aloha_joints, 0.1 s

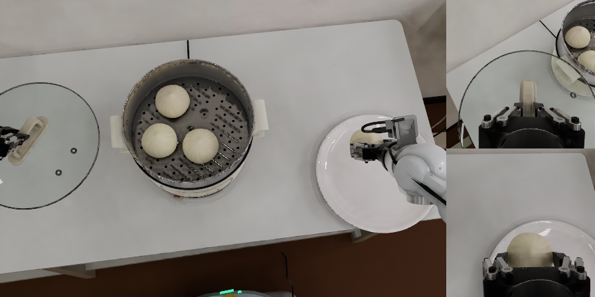R joints 23 20 -80 101 115 -28 33, 527 -349 150, 46 2 -89, 4 -100 0, 72. L joints -84 -42 147 -89 -98 20 31, 551 398 308, 38 -26 -89, -56 -83 0, 18. Camera 188 18 1241, 31 -2 -95, -8 -100 0
[-1.471, -0.740, 2.572, -1.560, -1.713, 0.354, 0.537, 0.20, 0.402, 0.344, -1.404, 1.763, 2.013, -0.483, 0.578, 0.80]

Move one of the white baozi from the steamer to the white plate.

[-1.471, -0.740, 2.572, -1.560, -1.713, 0.354, 0.537, 0.00, 0.373, 0.298, -1.430, 1.720, 1.950, -0.470, 0.489, 0.78]
